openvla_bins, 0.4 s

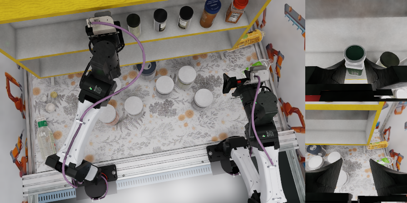R 304 -102 885, -17 -89 42, 99 -16 5, 76. L -150 -246 772, -17 -94 29, 99 -16 4, 46. Camera 1130, 0 -22 -98

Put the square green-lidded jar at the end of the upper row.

128 128 128 128 128 128 207 128 131 138 128 127 128 0
